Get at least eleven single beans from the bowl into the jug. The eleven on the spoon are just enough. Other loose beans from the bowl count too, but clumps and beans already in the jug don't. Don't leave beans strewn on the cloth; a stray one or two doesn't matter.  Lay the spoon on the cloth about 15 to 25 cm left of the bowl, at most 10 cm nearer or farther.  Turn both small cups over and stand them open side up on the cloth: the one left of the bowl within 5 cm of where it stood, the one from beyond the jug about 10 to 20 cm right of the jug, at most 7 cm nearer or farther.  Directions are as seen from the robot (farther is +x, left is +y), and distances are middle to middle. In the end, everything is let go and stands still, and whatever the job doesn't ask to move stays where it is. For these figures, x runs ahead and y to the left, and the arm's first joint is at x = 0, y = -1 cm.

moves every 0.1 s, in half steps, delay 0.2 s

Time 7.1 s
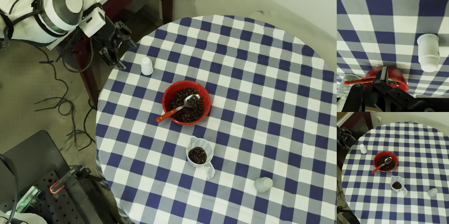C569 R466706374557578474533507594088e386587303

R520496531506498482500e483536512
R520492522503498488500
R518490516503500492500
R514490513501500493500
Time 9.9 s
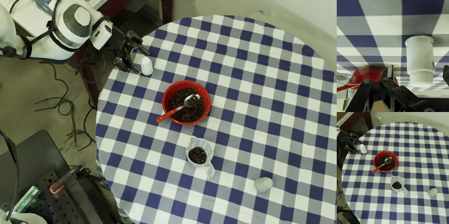C569 R476717375569568475532502595074e383602309

R509532507505498507500
R508530508505498507500
R508528508505498507500
R504524509505498507500
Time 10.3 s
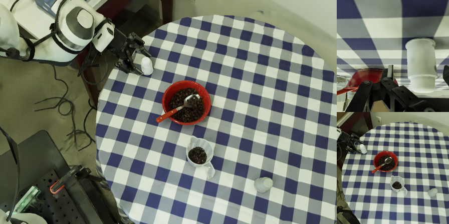C569 R478719374569568475533501595074e383604309

R502522510506500508500
R500520511506500508500
R500518511506500508500
R500518511505500507460
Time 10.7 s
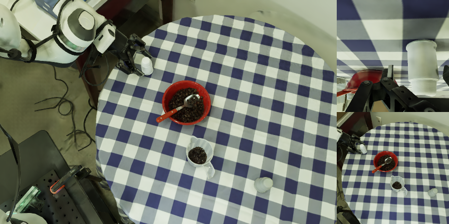C569 R478720374569568475532501595074e384605309

R499518509505500507460
R501516506505500507460
R502510504504500505460
R501506502502500504460
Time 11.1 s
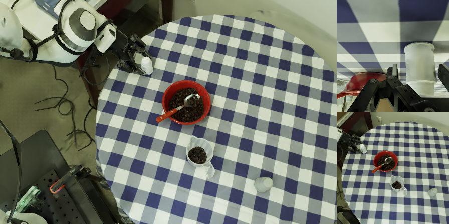C569 R478722375568570476532501595053e385605310

R498502501501500502460
R496500500501498502460
R496500500500498500460
R496500500498498501460
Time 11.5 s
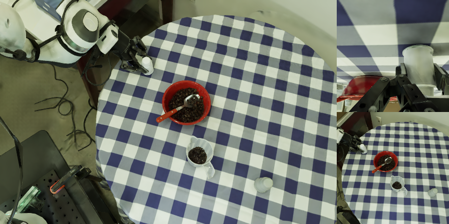C569 R479722376567571477533500595041e386605310

R495500498
R495500498
R495500498
R495500498
R495500498
R497500497
